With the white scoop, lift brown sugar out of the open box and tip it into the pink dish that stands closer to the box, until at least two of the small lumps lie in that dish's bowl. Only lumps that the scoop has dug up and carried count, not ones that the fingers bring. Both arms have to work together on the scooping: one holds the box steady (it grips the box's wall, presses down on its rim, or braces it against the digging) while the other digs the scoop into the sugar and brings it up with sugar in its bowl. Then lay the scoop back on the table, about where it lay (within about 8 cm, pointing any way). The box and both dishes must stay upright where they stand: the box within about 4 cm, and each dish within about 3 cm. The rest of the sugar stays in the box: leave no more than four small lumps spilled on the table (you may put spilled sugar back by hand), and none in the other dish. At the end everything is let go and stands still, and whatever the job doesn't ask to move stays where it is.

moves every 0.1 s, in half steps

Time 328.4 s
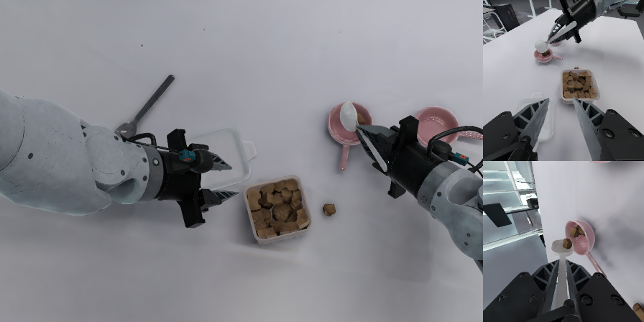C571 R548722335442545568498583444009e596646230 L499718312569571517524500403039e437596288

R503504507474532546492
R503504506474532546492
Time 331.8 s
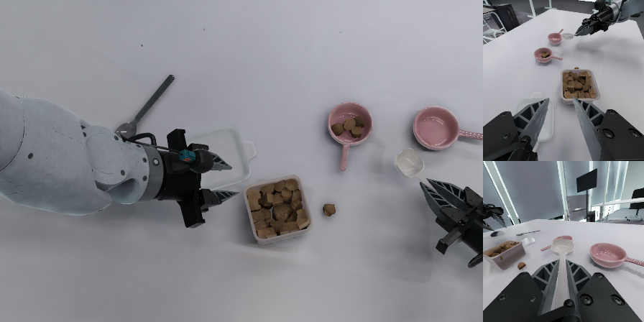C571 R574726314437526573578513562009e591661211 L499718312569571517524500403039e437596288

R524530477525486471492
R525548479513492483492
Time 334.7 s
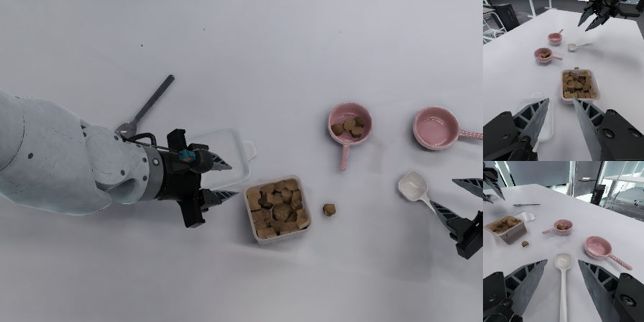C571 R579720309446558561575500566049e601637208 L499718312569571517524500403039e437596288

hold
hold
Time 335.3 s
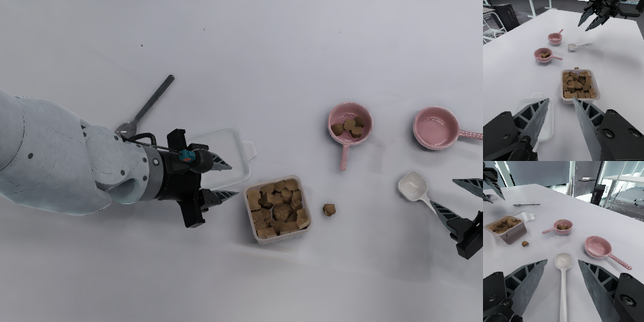C571 R579721309446558561575500566049e601637208 L499718312569571517524500403039e437596288

hold
hold
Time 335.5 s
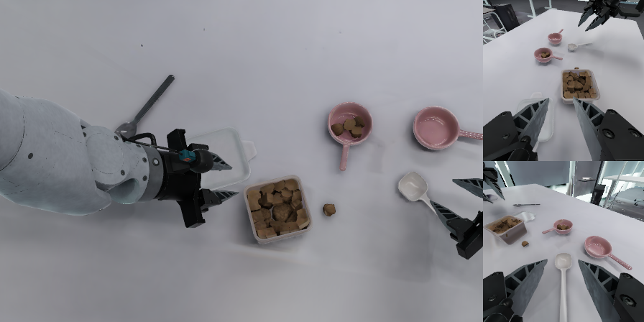C571 R579721309446558561575500566049e601637208 L499718312569571517524500403039e437596288

hold
hold
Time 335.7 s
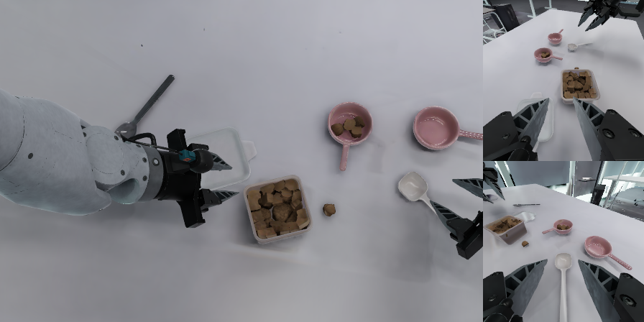C571 R579721309446558561575500566049e601637208 L499718312569571517524500403039e437596288

done
